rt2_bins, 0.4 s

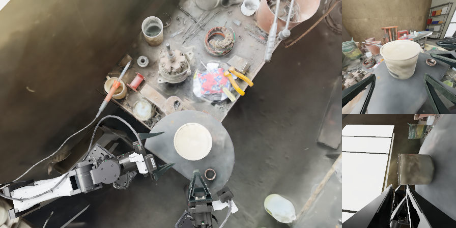R 196 -32 289, 74 67 9, 10 2 -99, 30. L 203 91 269, 82 -55 -17, -57 -82 -9, 98. Camera 240 96 982, 8 6 -99, 59 -81 0

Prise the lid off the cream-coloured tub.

0 134 131 129 128 128 128 179 146 114 124 128 129 128 0
